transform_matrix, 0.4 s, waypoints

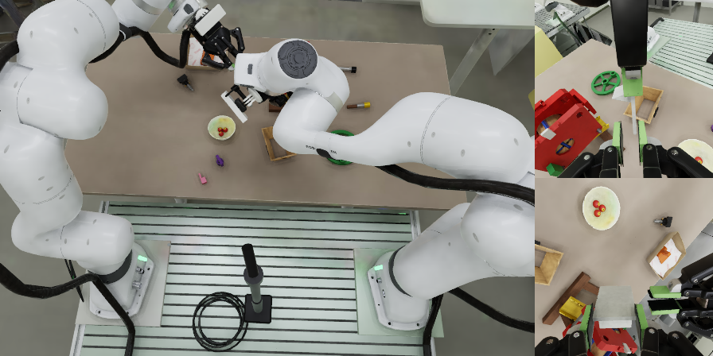R 405 21 224, 44 24 -87, 57 67 47, 48. L 461 68 219, -54 -69 -49, -72 67 -15, 21. Camera -204 -17 1076, 38 0 -92, 4 -100 1
right matrix: -0.694 0.570 0.440 0.405 0.702 0.672 0.236 0.021 -0.162 0.472 -0.866 0.224; gripper: 0.048
left matrix: -0.432 -0.723 -0.539 0.461 -0.272 0.674 -0.686 0.068 0.860 -0.150 -0.488 0.219; gripper: 0.021

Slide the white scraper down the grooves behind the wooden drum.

right matrix: -0.336 0.838 0.431 0.422 0.941 0.320 0.111 -0.043 -0.044 0.443 -0.896 0.270; gripper: 0.008
left matrix: -0.279 -0.923 -0.264 0.612 -0.656 0.384 -0.650 0.062 0.701 -0.009 -0.713 0.254
